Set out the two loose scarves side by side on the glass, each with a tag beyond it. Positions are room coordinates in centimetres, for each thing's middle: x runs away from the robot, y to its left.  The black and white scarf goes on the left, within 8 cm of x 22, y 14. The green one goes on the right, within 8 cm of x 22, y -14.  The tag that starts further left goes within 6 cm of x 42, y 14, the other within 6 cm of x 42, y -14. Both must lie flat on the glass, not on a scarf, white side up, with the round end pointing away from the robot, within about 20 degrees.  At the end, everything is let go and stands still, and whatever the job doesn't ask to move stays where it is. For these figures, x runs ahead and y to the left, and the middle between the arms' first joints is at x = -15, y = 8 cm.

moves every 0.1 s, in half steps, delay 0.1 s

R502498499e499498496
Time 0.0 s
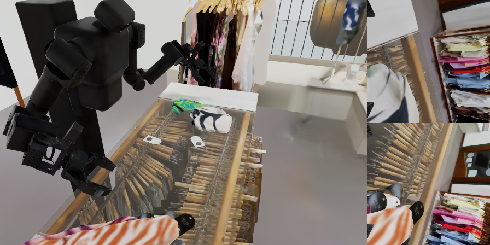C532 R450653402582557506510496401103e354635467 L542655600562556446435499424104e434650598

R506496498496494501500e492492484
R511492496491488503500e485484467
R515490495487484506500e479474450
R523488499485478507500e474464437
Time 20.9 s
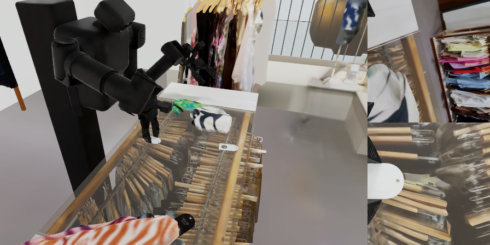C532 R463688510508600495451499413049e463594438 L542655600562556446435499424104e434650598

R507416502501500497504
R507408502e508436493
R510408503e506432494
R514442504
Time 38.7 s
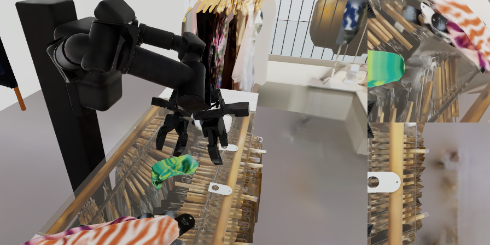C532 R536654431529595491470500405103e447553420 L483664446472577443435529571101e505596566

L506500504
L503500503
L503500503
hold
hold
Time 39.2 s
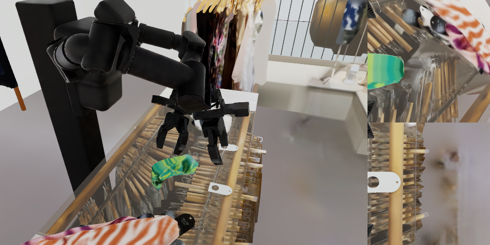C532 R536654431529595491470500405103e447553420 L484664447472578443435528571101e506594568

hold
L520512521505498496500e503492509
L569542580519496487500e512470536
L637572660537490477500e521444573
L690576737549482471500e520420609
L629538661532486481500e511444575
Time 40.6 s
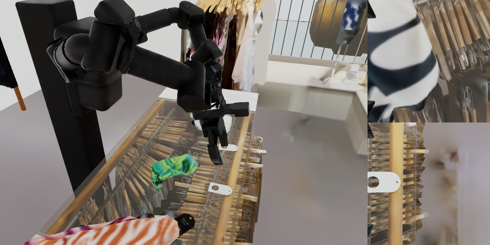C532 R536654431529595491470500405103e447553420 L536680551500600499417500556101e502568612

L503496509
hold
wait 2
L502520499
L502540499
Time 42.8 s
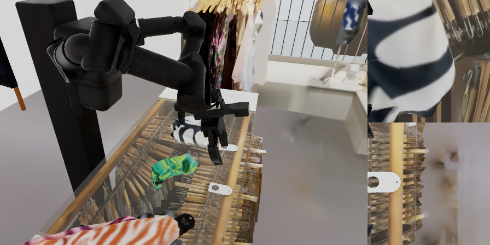C532 R536654431529595491470500405103e447553420 L510688523500600501416500554105e509578588

L474506429
L482460460
L489412487
L504382492
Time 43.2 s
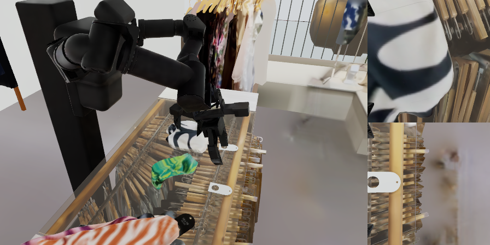C532 R536654431529595491470500405103e447553420 L505681515498600501416498554104e509576581

L510378492
L509380495
L509380495
L509426495
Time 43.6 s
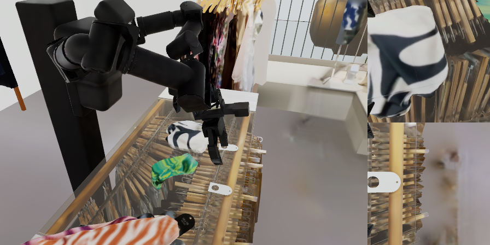C532 R536654431529595491470500405103e447553420 L506658514498600501416498554103e508563584

L509472495
hold
hold
hold
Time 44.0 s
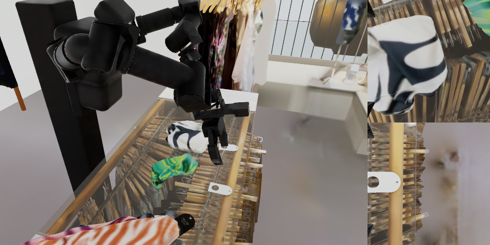C532 R536654431529595491470500405103e447553420 L507654514500600500416500554103e507559585

hold
hold
hold
hold
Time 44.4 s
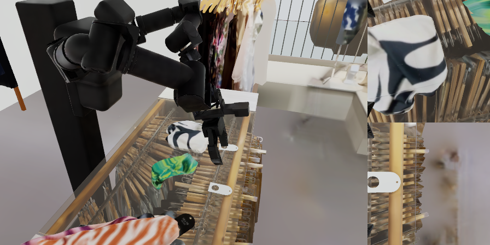C532 R536654431529595491470500405103e447553420 L507654514500600500416500554103e507559585

hold
hold
hold
hold
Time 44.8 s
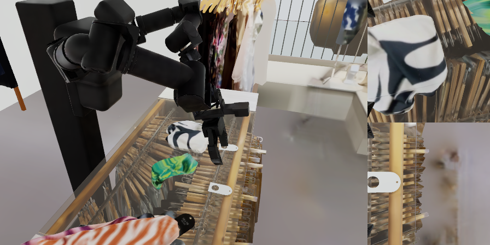C532 R536654431529595491470500405103e447553420 L507654514500600500416500554103e507559585

hold
hold
hold
hold
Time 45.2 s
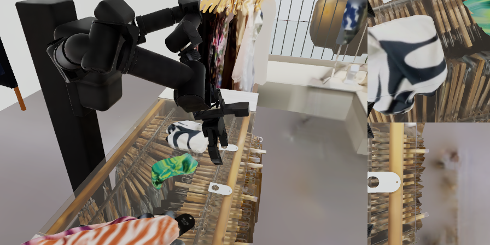C532 R536654431529595491470500405103e447553420 L507654514500600500416500554103e507559585

done
